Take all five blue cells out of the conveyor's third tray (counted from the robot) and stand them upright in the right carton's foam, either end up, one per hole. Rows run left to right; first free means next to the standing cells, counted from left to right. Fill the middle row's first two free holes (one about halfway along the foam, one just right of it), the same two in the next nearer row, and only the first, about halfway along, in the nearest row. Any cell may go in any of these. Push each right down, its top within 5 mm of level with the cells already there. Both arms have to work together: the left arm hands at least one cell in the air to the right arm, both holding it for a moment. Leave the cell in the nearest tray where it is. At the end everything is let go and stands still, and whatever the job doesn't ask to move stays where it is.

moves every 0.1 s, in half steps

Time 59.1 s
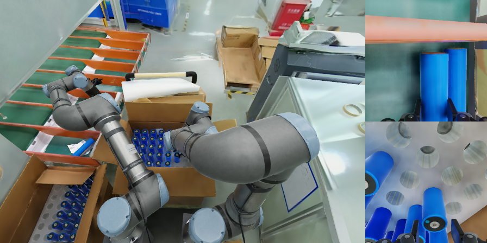C551 R498725377468592477561501421044 L373748485541591494590459488034

R494352506503498503500 L503324508509500563490
R487336511506496506500 L506304504509500571490
R470330525513490514500 L513298489505492564490
R453330537518486521500 L523298473500484555490
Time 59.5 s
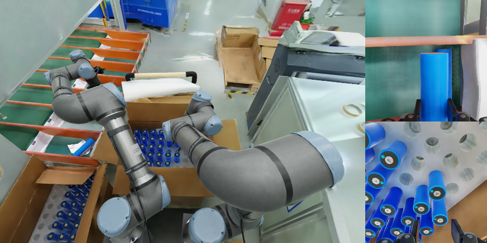C551 R497706378466592479562505422044 L374726485515599497598485487034

R437336551525482530500 L546312442487466536490
R424340562529478536500 L566326416479452518490
R416344569533476540500 L586338392470440504490
R411348573535474541500 L598346378466432495490
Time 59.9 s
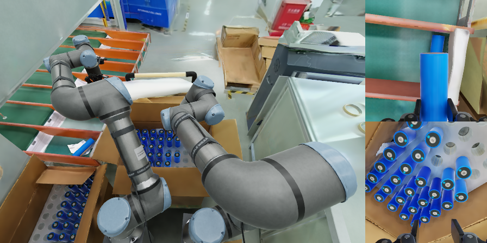C551 R488688385455588486566522429044 L380705477506599491600495505034

R410348575536474543500 L606354371463426490490
R408348578538472542500 L610358365462422488490
R408350578538472542500 L617364361461420486490
R408350576538472542500 L620370357461418484490
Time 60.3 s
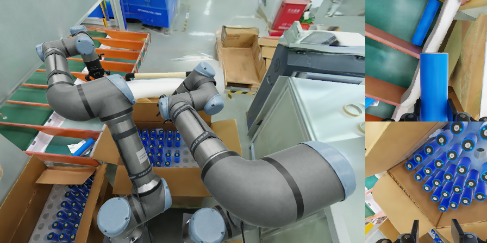C551 R477670395442581493568544441044 L393687460515597479592493538034

R408352576536474543500 L625378354458416483490
R408352576536474543500 L627386353458414483490
R411358573535474541500 L630394350456412483490
R416364569533476540500 L634402348456412481490
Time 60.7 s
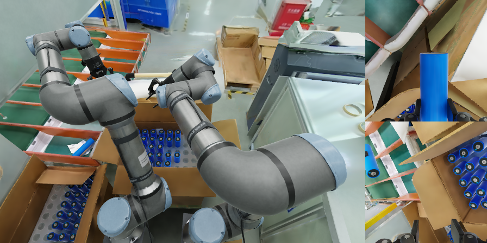C551 R466652404429570497564563456044 L408673443531591471573497568034

R418390562529478535500 L632410353456414483490
R418414556525482530500 L627416357458418483490
R422452544518486521500 L610428376463428485490
R423482535513490514500 L597438393468438486490
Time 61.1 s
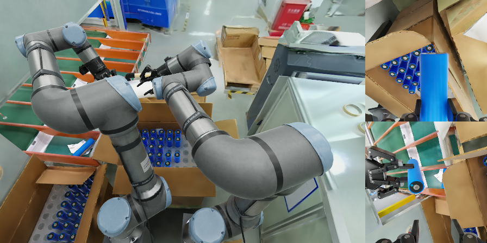C551 R456642411421561498558575469044 L423663426548583470546506589034

R438500523510494509500 L574454420475452489490
R452510514504496505500 L556466441482464491490
R469508508 L536478462488476496490
R480506505 L520488478492486496490
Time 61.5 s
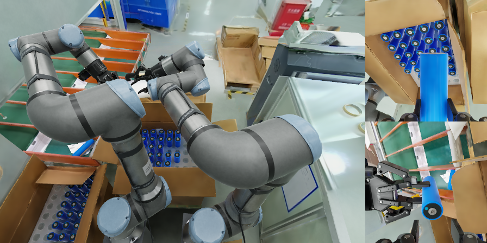C551 R450642413419559498557577472044 L431658417555578472531512594034

R490502501 L511494488496492499490
R494500502 L504496494
L504498499
hold
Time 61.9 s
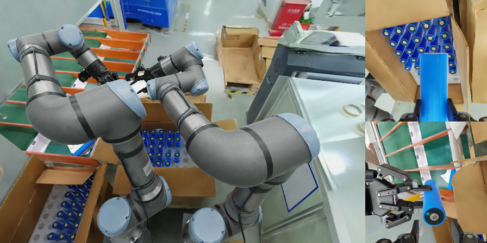C551 R449643413419558498557577472044 L432658416556578472528514595034

hold
hold
hold
R490508501500500500512
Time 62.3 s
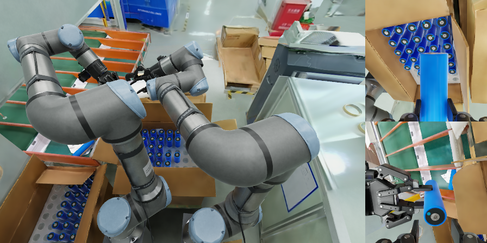C551 R449642413419558497557577472044 L432658416556578472528514595034

R480518503500498500512
R464530506498498501512
R452542508498498501512
R454542507498500501506
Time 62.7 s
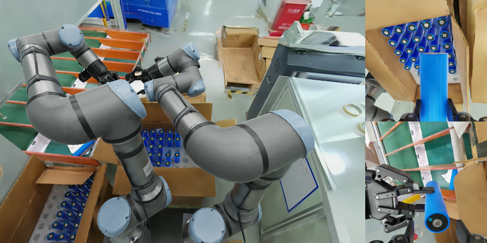C551 R445645414419558497556578472056 L432658416556578472528514595034

R460538505
R473526503
R484518501
R492510501
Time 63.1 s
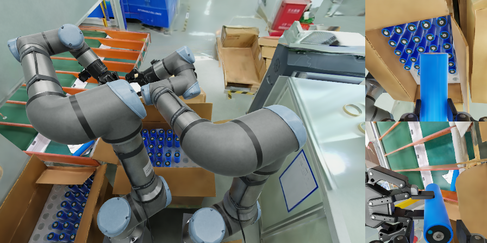C551 R441648414418558497556578472056 L432658416556578472528514595034

R496506501
R500506500
R500504500
hold
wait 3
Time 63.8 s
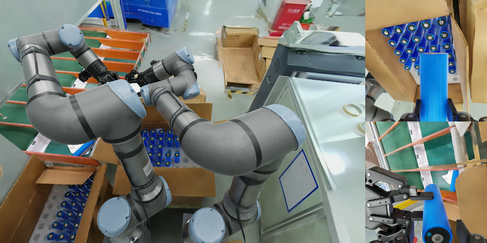C551 R441649415419558497556578471056 L432658417556578472528514595034

hold
R500500500500500500460
R500500500500500500460
R500500500500500500460
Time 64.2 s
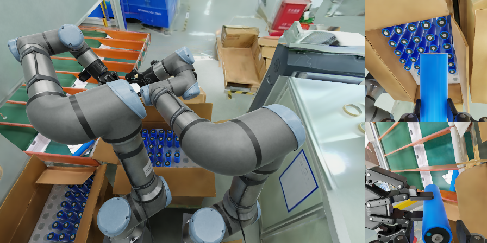C551 R441649415419558497556578471051 L432658417556578472528514595034

hold
R500500500500500500460
R500498500500500500465
R500498500500500500465
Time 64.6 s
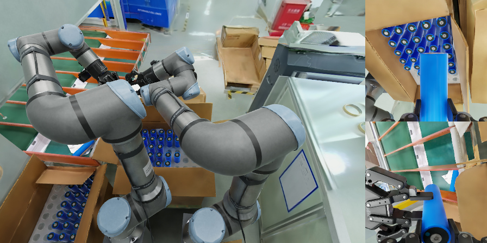C551 R441649415419558497556577471036 L432658417556578472528514595034

R500498500500500500465
hold
hold
L500498500500500500516
L498498501500500500516
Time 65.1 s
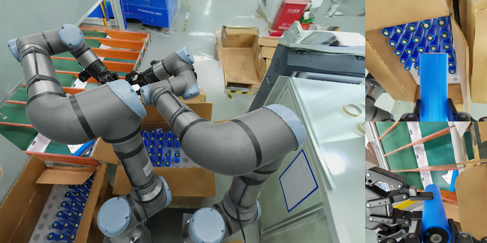C551 R441649415419558497556577471036 L432658416556578472528514595034

R502498499 L496494501500500500516
L494492502500500500516
R508494499 L480476511502502499514
R512490498 L466462518
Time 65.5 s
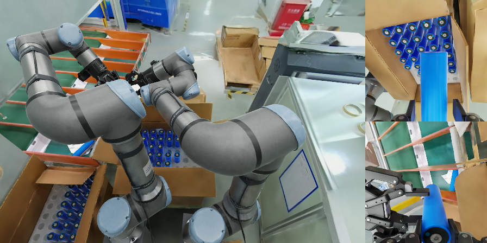C551 R441649414419558497557577471036 L431656417556578472528514595050

R530484494499500498490 L448476539507516502500
R543478490499502496490 L435494556515528506500
R564500478495506485490 L415534586525548511500
R583522470491512474490 L401568612532566514500
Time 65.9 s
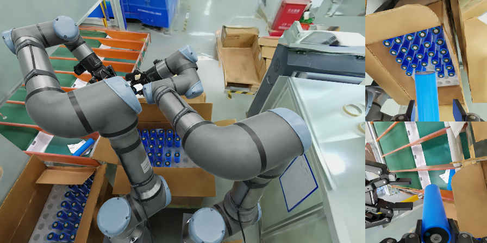C551 R446648413420560497558576470036 L424655423552580471538509592050

R603552456485520461490 L389594633539580516500
R619576447479524452490 L382610644543588519500
R632590440477528446490 L380620649544590519500
R639600436476530443490 L379626652545592521500
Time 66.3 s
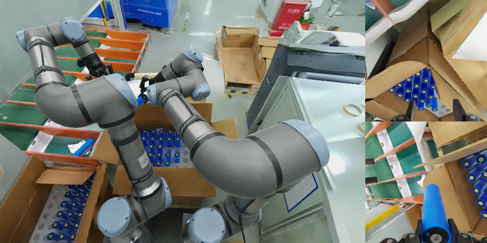C551 R459656408432574498568561459036 L410668439536589470567498574050

R642604434475532441490 L380632651544590519500
R644604434475532439490 L380636651544588519500
R646604433475532439490 L384640648543586519500
R644604432475532439490 L385642645542584517500
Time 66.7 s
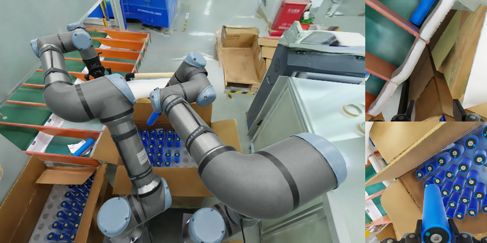C551 R476668400453588498574538444036 L396684457519596478589493544050

R642602432475530439490 L386646643540582518500
R640602433475530441490 L388648642540580518500
R622602441478526448490 L395656633538574512500
R603602450481524456490 L402662627536570507500
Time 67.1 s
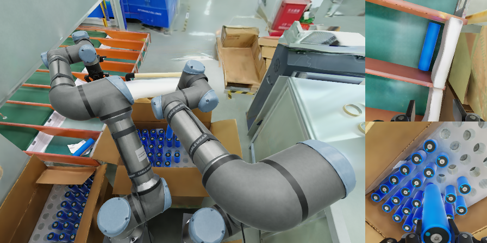C551 R492681392475596493572514432036 L382702474507599490599494511050

R571606465487516468490 L430678598527554486500
R545610478490512478490 L457692572520538466500
R521614488494506487490 L487690542509524446500
R507616496497504492490 L505684521501512430500
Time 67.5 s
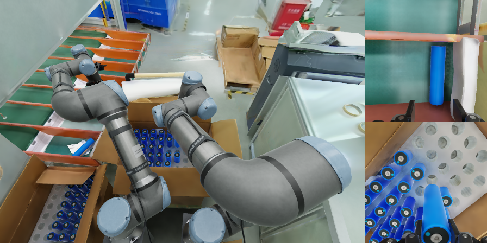C551 R499696389485598489569502428036 L376727484520598497597479491050

R498608501 L516654509498506427500
R496598501 L518626502495502430500
R494578502 L515590501496500444500
R496560501 L513564500498500456500
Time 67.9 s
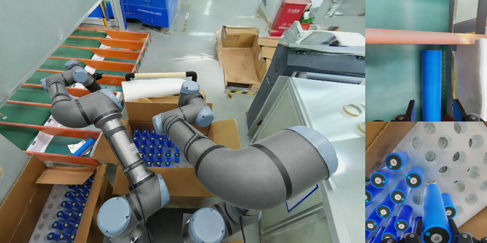C551 R499706389486598489569502427036 L378740485544590495589456491050

R496538501 L506540500499500471500
R498524501 L504524501499500484500
R500512500 L502514499499500492500
R500506500 L500508500
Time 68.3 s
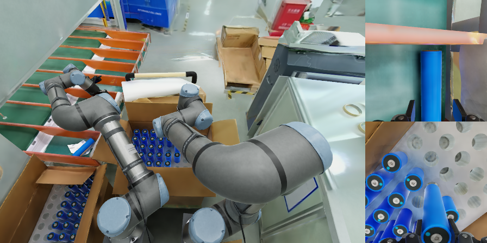C551 R499709389486598489569502427036 L379744485552585494585447491050

L500504500
hold
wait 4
R500506500 L502506499500500500492
R498512501 L506512500500500500492
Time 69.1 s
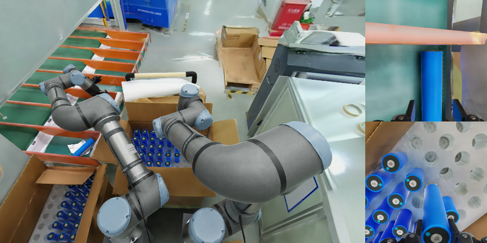C551 R499710389486598489569502427036 L379744485553585494584447491050

R498518501 L510518499500500500492
R498520501 L514524497
R498520501 L516526499
R500520500 L519526500
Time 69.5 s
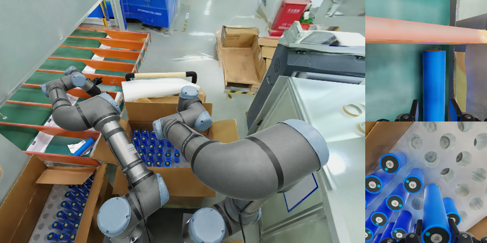C551 R498712389486598489569502427036 L380748484553585494584447491042

R500520500 L519524500
R500520500 L519522500
R500522500 L519520500
R500524500 L519520500
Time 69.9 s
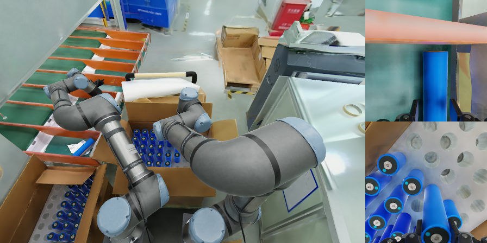C551 R498715389486598489569502427036 L382751484553585494584447491042

R500526500 L516516499
R500528500 L515514499
R500530500 L513512500
R500530500 L513510500
